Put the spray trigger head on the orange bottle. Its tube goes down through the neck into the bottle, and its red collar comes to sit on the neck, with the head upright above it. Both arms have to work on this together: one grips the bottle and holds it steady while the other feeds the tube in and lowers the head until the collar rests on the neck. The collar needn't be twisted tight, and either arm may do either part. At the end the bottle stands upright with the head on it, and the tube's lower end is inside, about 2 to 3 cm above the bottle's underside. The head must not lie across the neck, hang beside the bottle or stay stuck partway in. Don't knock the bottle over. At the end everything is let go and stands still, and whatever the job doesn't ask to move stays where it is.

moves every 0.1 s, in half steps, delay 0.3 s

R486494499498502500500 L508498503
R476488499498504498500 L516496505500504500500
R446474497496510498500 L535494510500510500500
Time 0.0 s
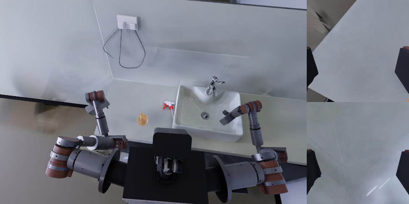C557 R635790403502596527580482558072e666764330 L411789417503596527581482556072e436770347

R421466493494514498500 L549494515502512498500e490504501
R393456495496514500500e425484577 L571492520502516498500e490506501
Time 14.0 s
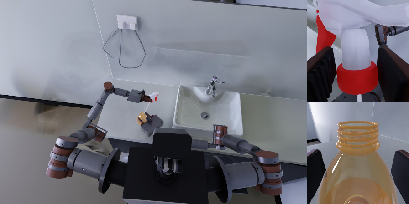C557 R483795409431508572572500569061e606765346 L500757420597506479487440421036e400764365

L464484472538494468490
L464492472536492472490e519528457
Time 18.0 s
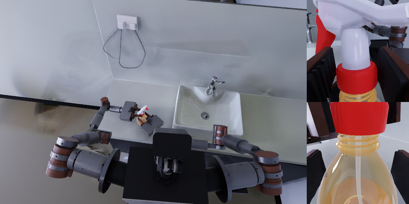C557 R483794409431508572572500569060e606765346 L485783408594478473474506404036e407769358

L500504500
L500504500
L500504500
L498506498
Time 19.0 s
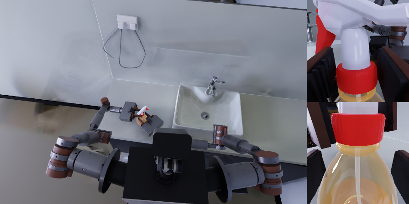C557 R483794409431508572572500569060e606765346 L484784408594478473474507404036e407768359

hold
hold
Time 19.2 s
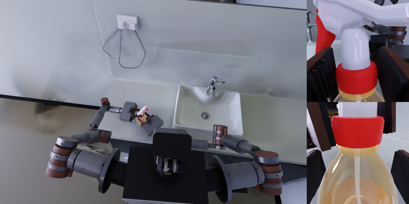C557 R483794409431508572572500569060e606765346 L484785408594477473474507404036e407768359

hold
hold
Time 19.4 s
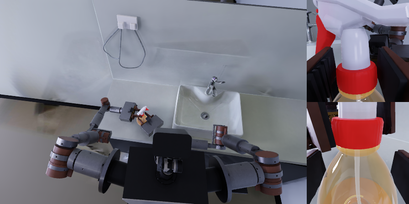C557 R483794409431508572572500569060e606765346 L484785408594477473474507404036e407768359

L500500500500500500514
L500498498500500500513
L490498503500500500505
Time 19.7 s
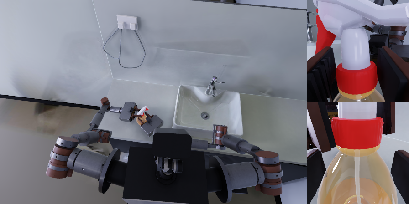C557 R483794409431508572572500569060e606765346 L484785408594477473474507404036e407768359

L478498505
R500500500500500500514 L463496512
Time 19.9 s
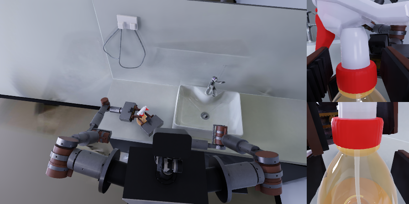C557 R483794409431508572572500570060e606765346 L484785408594478473474507404046e407768359

R500500500500500500512 L451496515
R508500494500500500505 L439484514
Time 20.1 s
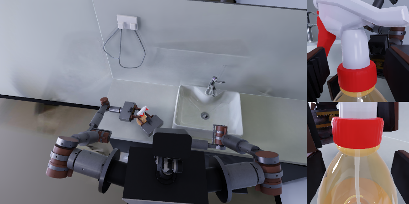C557 R482794409431508571572500570060e606765346 L483785408594478473474507404049e406768360

R515498485 L435472510
R530496468 L446474507
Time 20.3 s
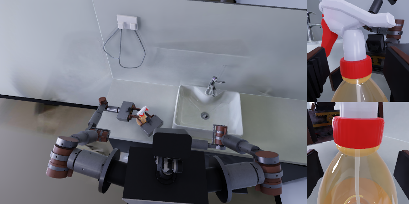C557 R482794409430508571572500570069e607765346 L478785409594478473473506404049e403767361

R543496455 L460480504
R549500451 L478488501
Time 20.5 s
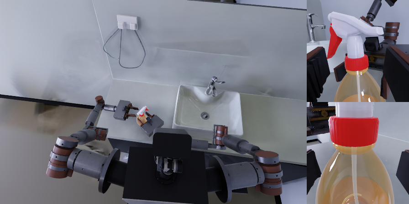C557 R484794409431508572572500569072e608765346 L472783411594478473473507404049e400766362

R549498451 L496498500
R536500464
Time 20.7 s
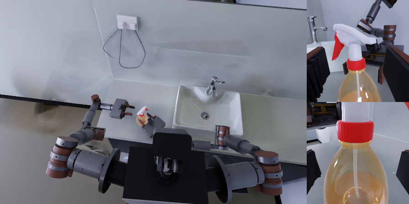C557 R487793405431508572572500569072e612766346 L467780411594478473474507404049e397766361

R523500479
R509498489
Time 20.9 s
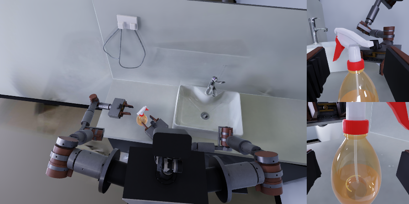C557 R492793400431508572572500569072e618767344 L465779412594478473474507404049e396766361

R504500498
hold
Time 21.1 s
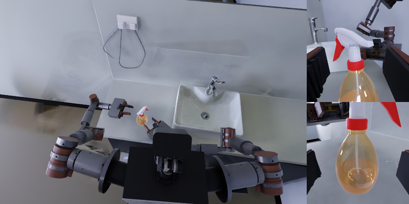C557 R496793396431508572572500569072e621768344 L465779412594479473474507404049e395766361

hold
hold
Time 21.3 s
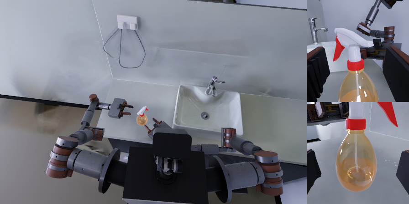C557 R496793396431508572572500569072e622768343 L465779412594479473474507404049e395766361

hold
hold
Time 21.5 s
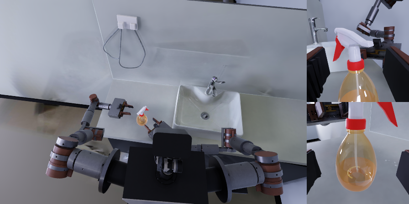C557 R496793396431508572572500569072e622768343 L465779412594479473474507404049e395766361

hold
hold
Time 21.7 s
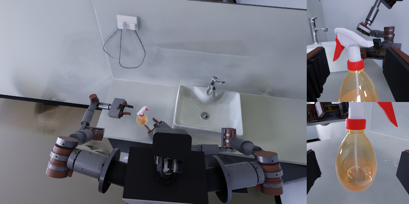C557 R496793396431508572572500569072e622768343 L465779412594479473474507404049e395766361

hold
hold
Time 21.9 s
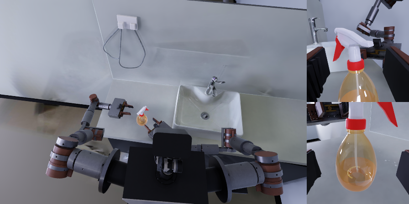C557 R496793396431508572572500569072e622768343 L465779412594479473474507404049e395766361

hold
hold
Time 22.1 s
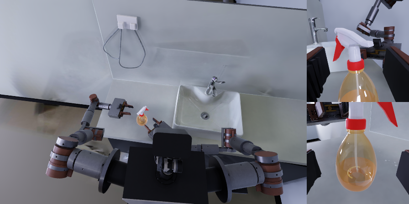C557 R496793396431508572572500569072e622768343 L465779412594479473474507404049e395766361

hold
hold
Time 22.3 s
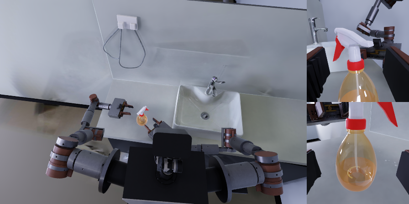C557 R496793396431508572572500569072e622768343 L465779412594479473474507404049e395766361

done
